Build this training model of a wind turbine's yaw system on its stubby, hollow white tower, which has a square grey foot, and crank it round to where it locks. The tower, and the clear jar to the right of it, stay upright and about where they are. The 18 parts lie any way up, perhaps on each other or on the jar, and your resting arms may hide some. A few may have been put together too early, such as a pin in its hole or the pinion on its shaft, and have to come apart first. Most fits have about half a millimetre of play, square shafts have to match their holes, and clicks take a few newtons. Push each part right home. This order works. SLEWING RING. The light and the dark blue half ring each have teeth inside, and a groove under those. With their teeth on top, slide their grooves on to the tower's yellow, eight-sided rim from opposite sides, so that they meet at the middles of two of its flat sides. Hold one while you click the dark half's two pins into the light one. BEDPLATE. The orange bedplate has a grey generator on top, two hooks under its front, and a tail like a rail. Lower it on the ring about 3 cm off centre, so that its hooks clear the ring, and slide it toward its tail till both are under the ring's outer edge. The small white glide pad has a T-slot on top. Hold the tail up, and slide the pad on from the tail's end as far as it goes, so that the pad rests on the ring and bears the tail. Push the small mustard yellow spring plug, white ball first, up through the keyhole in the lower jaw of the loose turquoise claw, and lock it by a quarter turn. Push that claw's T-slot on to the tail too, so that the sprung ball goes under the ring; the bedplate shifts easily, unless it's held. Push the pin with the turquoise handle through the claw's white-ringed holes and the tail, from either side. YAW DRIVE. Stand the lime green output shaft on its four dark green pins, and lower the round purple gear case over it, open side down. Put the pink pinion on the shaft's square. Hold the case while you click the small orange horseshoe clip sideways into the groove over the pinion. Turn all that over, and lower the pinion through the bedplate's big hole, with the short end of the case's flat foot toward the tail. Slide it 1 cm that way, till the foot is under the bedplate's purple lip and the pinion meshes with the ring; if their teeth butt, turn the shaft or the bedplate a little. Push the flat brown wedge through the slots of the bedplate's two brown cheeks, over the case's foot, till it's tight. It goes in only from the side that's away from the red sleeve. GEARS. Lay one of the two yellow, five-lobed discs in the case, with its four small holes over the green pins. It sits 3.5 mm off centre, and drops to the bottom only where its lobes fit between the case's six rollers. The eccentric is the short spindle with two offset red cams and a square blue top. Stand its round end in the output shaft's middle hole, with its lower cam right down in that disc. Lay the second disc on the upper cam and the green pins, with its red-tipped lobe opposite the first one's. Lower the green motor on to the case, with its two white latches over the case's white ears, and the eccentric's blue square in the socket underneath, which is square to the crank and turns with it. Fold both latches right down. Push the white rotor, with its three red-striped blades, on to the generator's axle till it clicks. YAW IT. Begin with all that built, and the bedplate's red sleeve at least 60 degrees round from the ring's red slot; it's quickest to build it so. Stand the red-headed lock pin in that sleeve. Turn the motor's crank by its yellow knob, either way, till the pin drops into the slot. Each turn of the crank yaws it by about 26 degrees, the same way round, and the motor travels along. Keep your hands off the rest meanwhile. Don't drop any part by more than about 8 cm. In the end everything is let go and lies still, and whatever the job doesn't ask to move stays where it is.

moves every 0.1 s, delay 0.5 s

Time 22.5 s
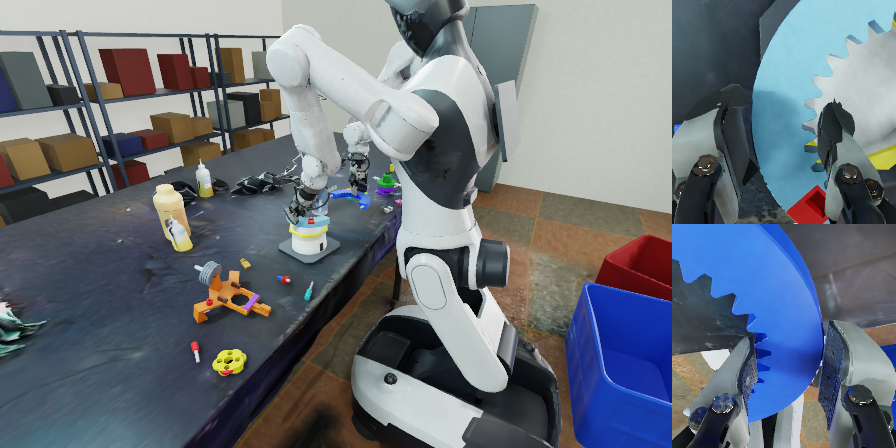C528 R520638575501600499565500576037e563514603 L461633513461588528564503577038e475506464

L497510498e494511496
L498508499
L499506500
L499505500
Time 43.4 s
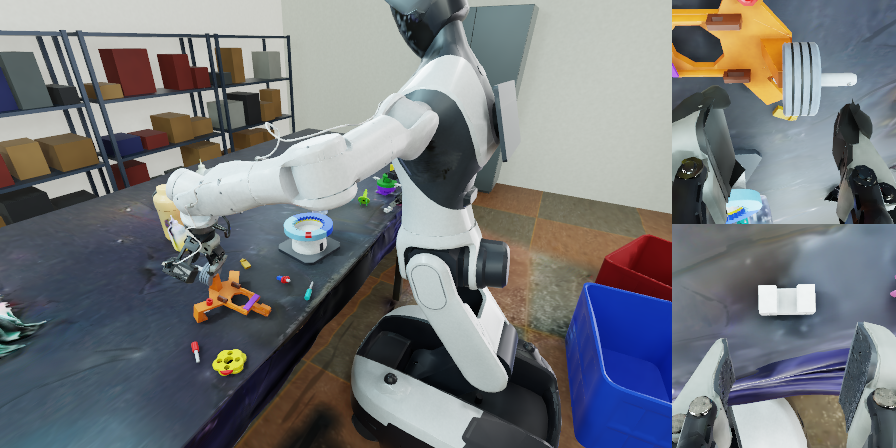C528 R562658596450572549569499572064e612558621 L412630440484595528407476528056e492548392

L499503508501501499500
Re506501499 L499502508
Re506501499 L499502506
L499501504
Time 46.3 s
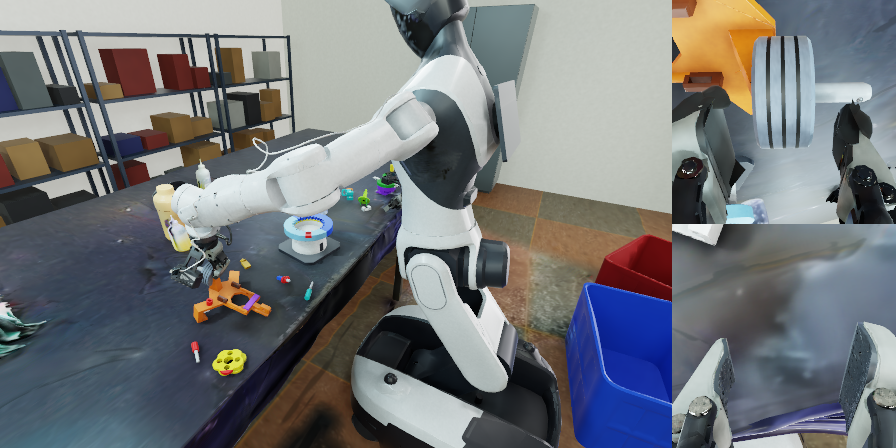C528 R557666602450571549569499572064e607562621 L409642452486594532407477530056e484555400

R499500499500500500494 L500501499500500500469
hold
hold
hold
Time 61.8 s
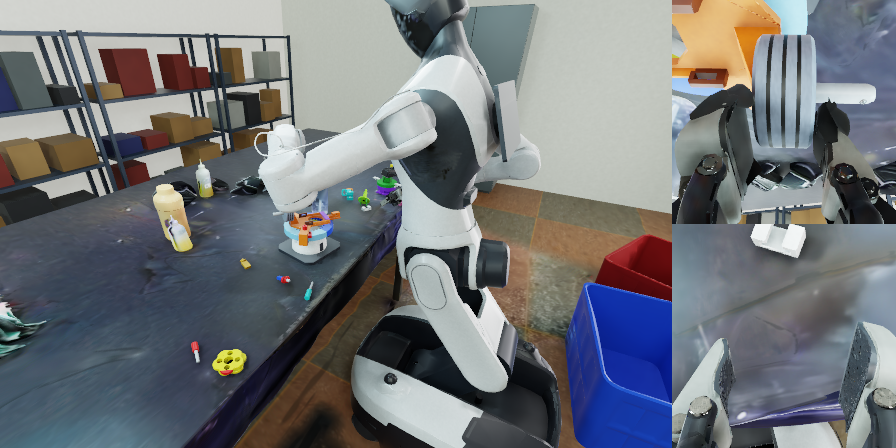C528 R552656592442568546568509573064e656586529 L456625520493596527408505460033e472565426

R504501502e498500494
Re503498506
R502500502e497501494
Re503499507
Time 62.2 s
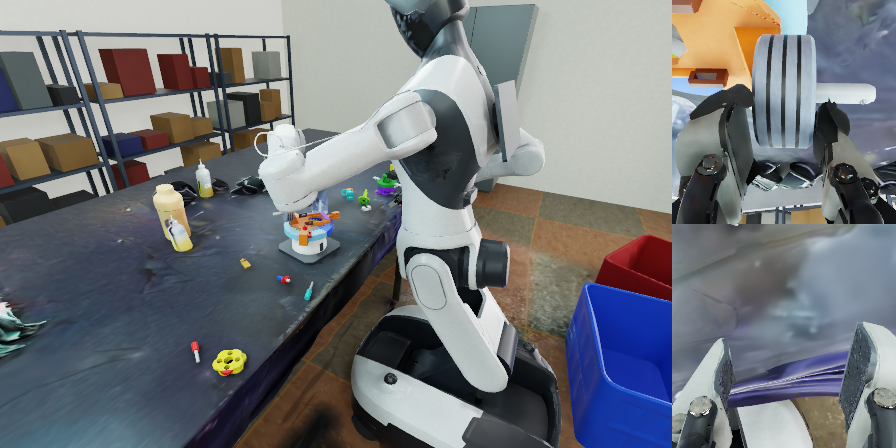C528 R561658595449571548569500573064e658583530 L456625520493596527408505460033e472565426

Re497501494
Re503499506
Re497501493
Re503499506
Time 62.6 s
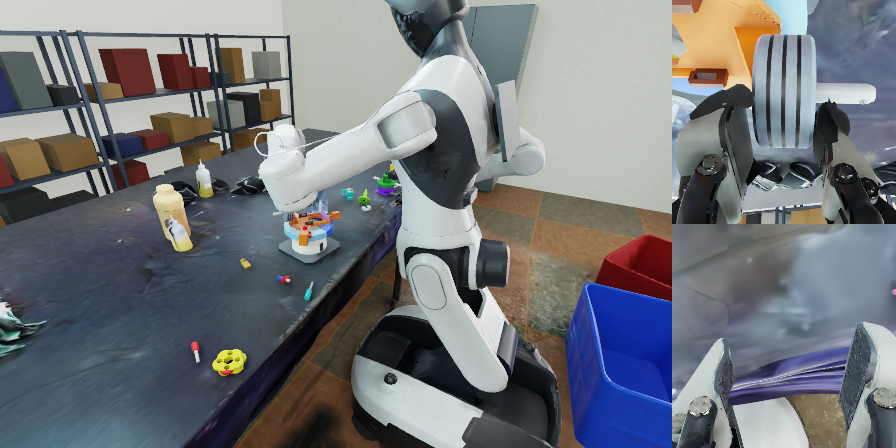C528 R562658596450572549569499572064e658583530 L456625520493596527408505460033e472565426

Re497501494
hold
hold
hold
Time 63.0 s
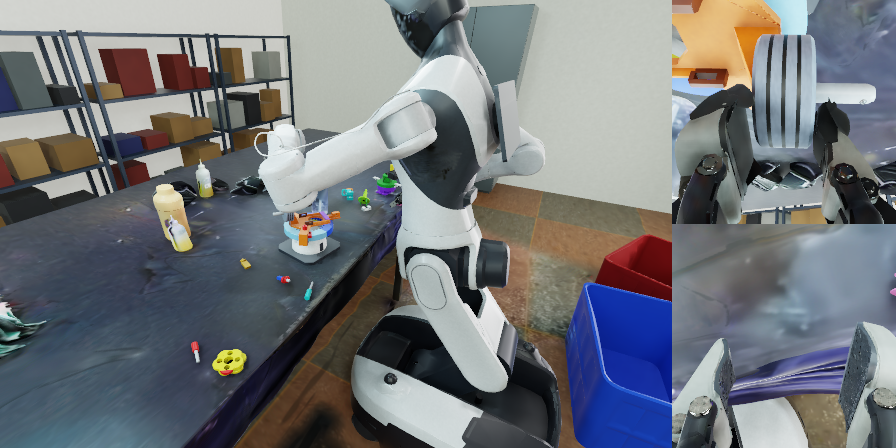C528 R562658596450572549569499572064e658583530 L456625520493596527408505460033e472565426

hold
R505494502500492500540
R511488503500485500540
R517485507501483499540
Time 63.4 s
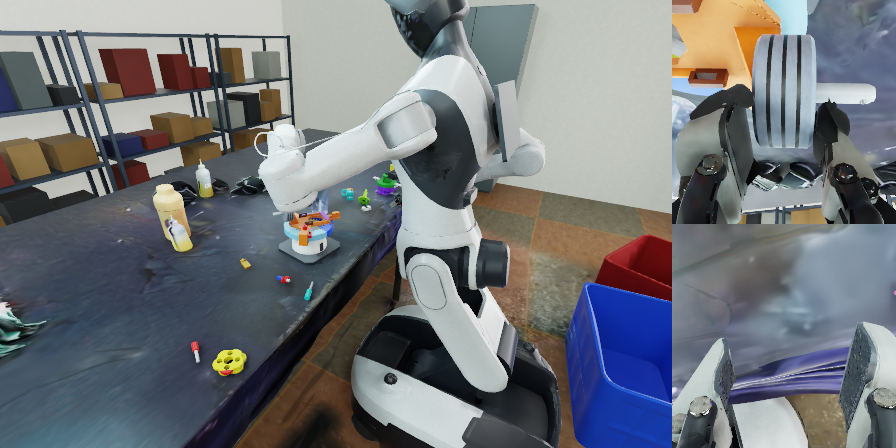C528 R562658596450572549569499572064e658583528 L456625520493596527408505460033e472565426

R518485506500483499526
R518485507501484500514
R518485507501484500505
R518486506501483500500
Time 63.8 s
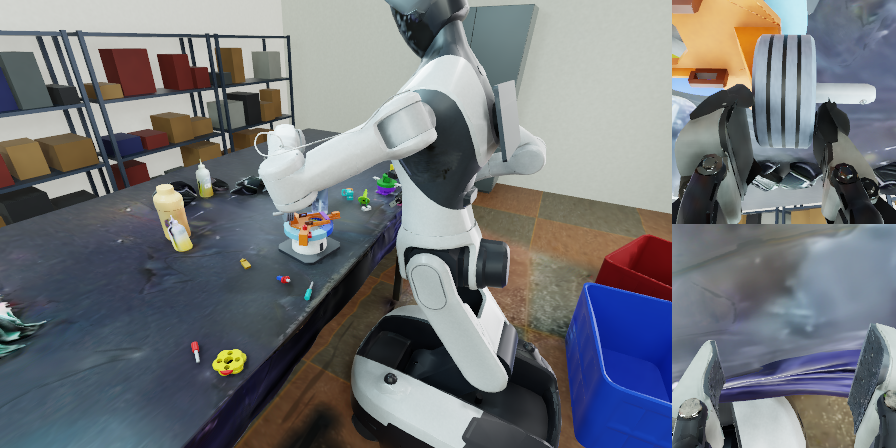C528 R562658596447571546566500575075e659582529 L456625520493596527408505460033e472565426

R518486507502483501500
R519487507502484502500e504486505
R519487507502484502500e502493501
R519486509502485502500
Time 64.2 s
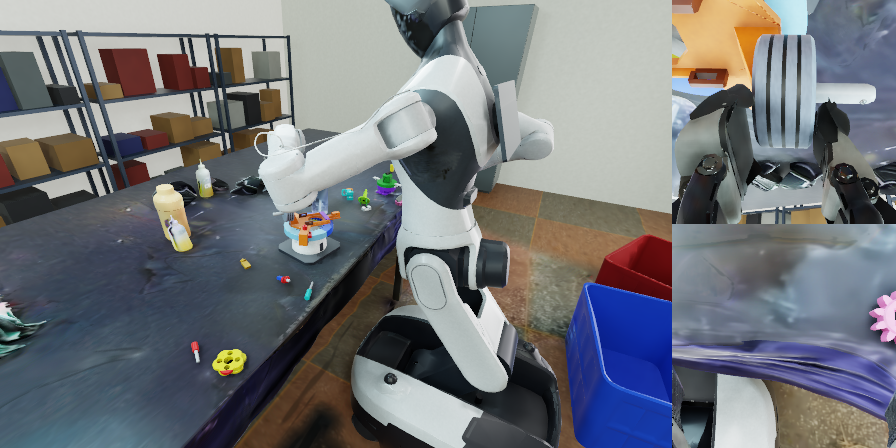C528 R568650598436570530543501590119e667570539 L456625520493596527408505460033e472565426

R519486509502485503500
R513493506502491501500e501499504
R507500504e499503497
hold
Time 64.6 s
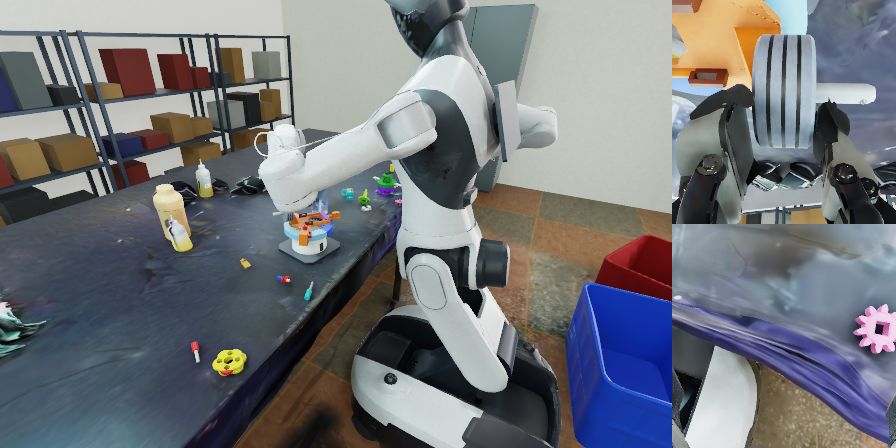C528 R574644599427567513518500598120e670562544 L456625520493596527408505460033e472565426

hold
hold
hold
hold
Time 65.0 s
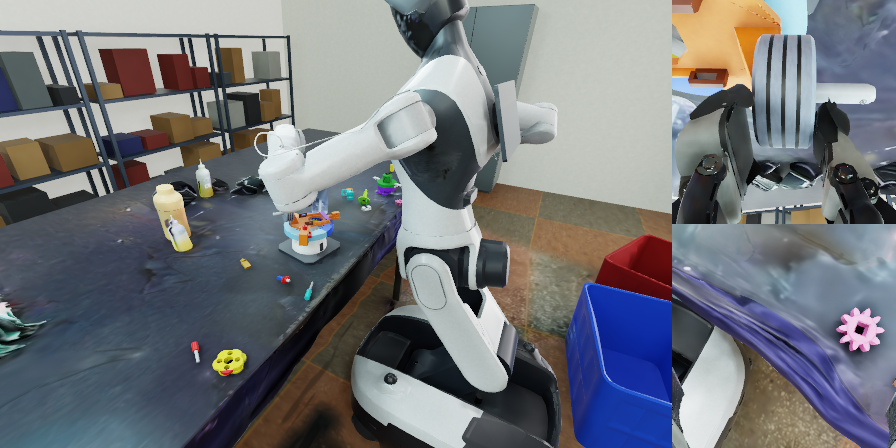C528 R579639601424565503502498600120e671560546 L456625520493596527408505460033e472565426

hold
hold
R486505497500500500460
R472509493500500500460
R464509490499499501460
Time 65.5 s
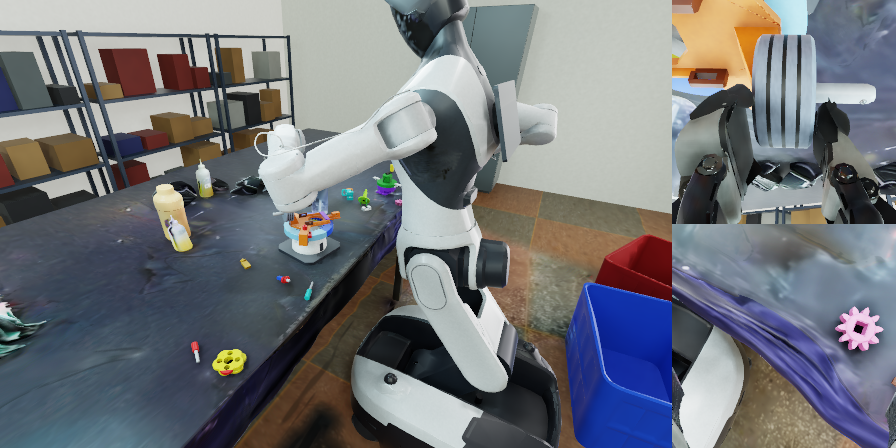C528 R579639601424565503502498600120e671561546 L456625520493596527408505460033e472565426

R464508488499499501475
R464508487500499501487e492524509
R464507487e491525508
R469505490499506499500
R474504492498513497500
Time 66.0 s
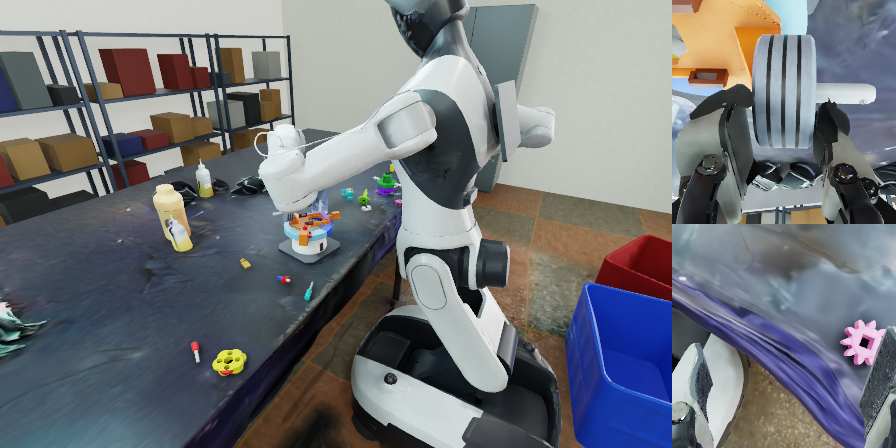C528 R575642601425566504503498600090e670563547 L456625520493596527408505460033e472565426

R478503491497516497500
R481502492497516497500
R482502493497517497500
R482502493497517498500
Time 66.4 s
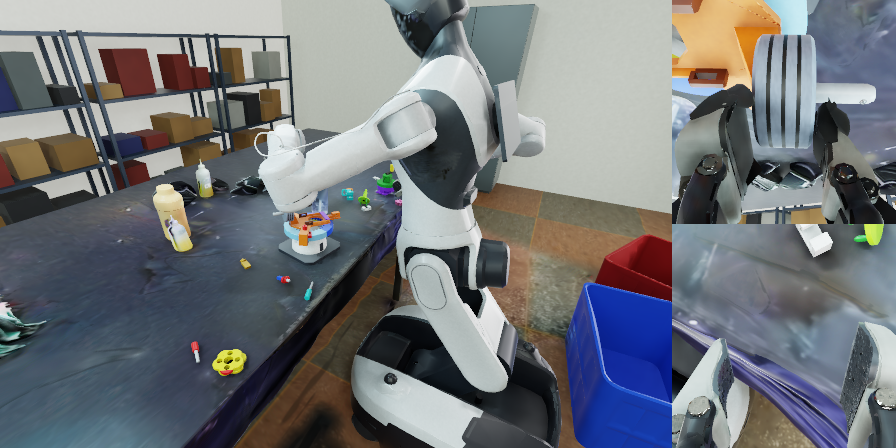C528 R560646596425566505505498600065e667573551 L456625520493596527408505460033e472565426

R481503493498517499500
R481504494498517499500
R481504494498517499500
R481504495499518499500
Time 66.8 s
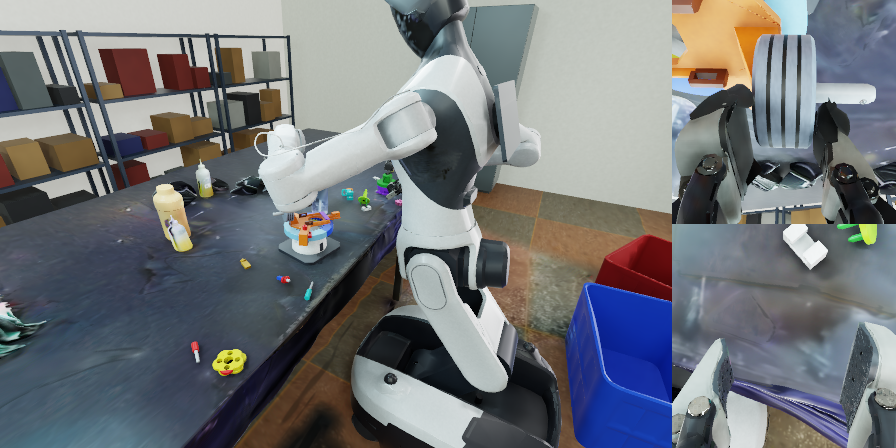C528 R553648595433571520528499596065e662582546 L456625520493596527408505460033e472565426

R482506496499518500500
R482507496499517501500
R484508498500517501500
R484509499500518501500
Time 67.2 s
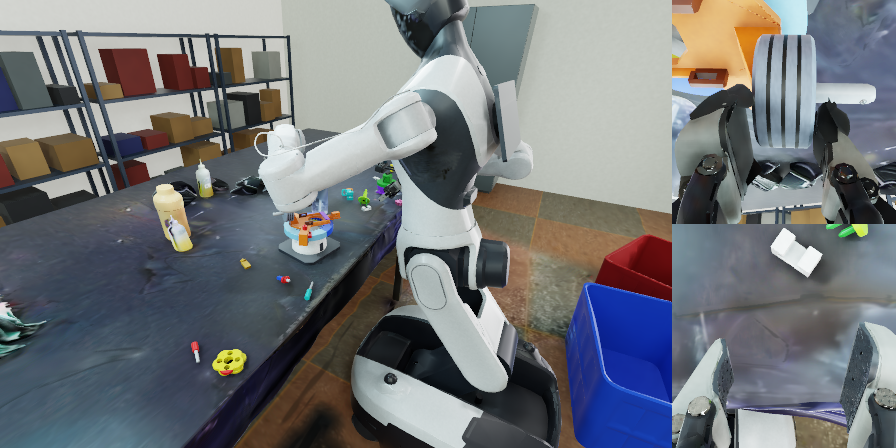C528 R547650594443574535552500586065e654591540 L456625520493596527408505460033e472565426

R489507499500510501500
R491506500500508501500
R494507503501511500500
R492507502501511501500
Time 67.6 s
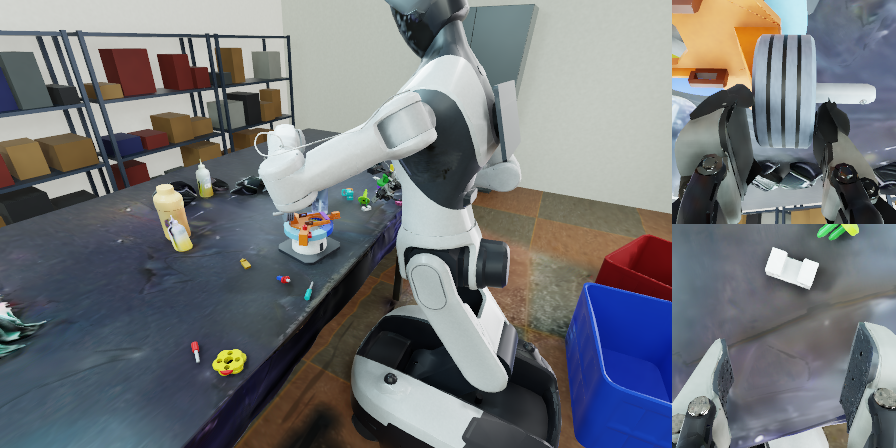C528 R541652594455575549572499569065e643600533 L456625520493596527408505460033e472565426

R494504501501506501500
R497504501501505501500
R497505503501507501500
R497507503501508500500e480501485
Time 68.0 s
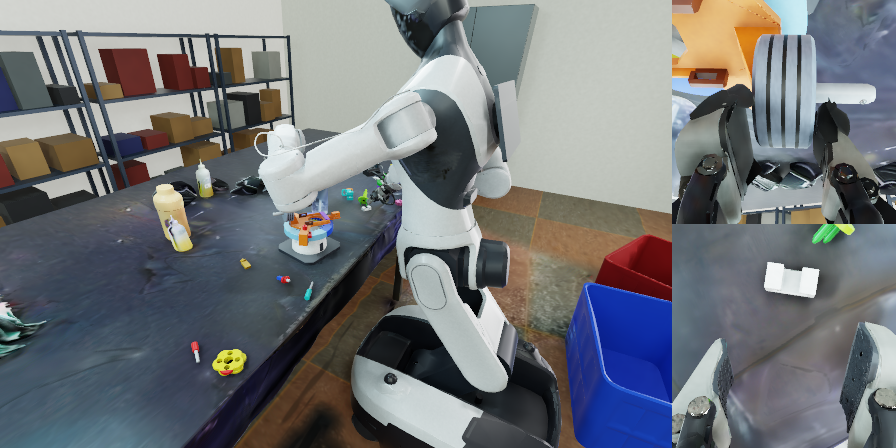C528 R538655594462574556582498557065e635604528 L456625520493596527408505460033e472565426

R496506504501508501500e479501484
R498505502500506501500
R499502501
hold
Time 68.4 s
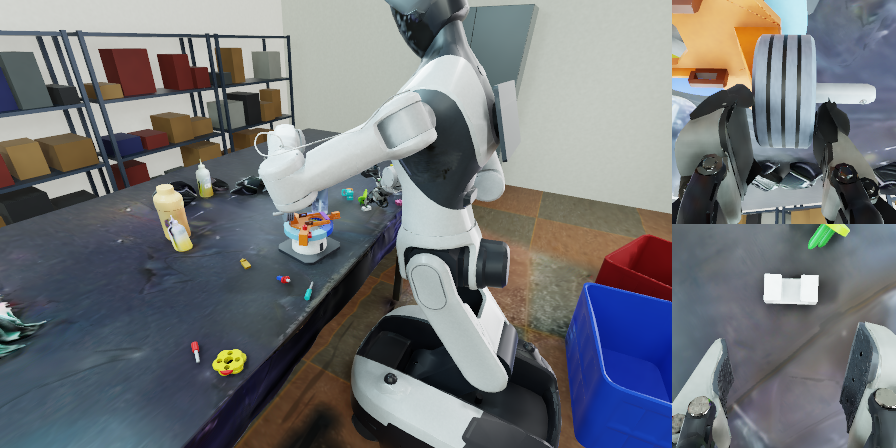C528 R536657596469572562589499546065e628606524 L456625520493596527408505460033e472565426

hold
hold
hold
R499504505500497500500
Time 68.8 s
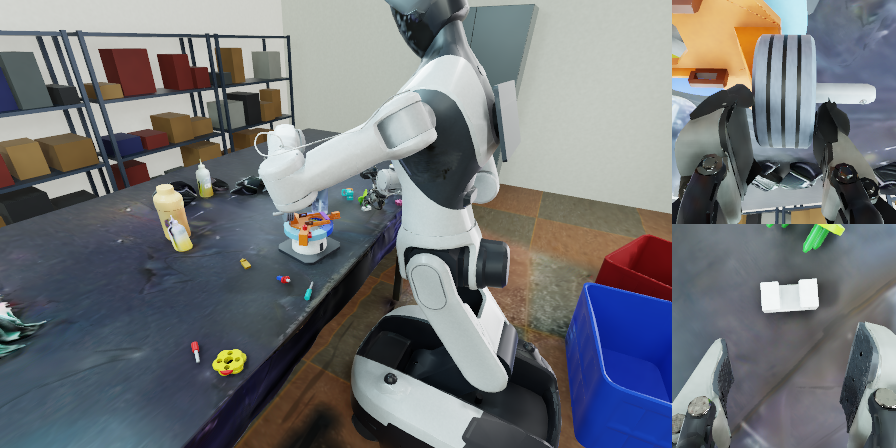C528 R535658597474572565593499537065e622607520 L456625520493596527408505460033e472565426

R498508510500493500500
R498510513501495499500
R497510512
R495509509
R497507508
R498506507
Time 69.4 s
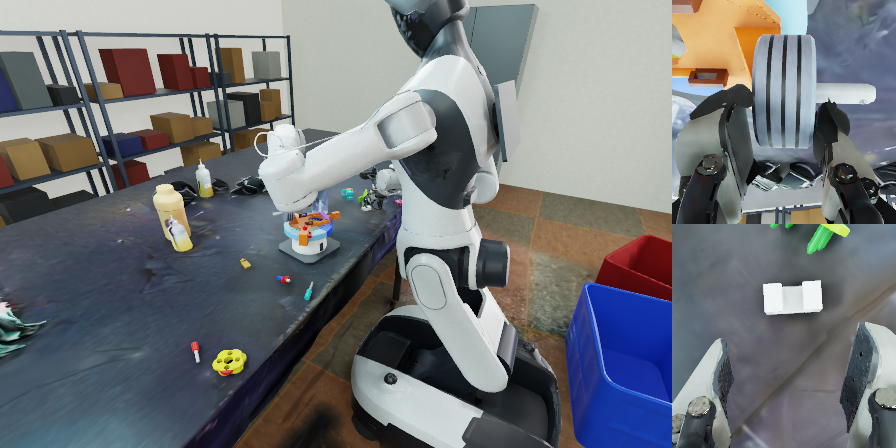C528 R534660598472572564592500540065e621607521 L456625520493596527408505460033e472565426

R498505506
R498503505
R498503504
R498504504
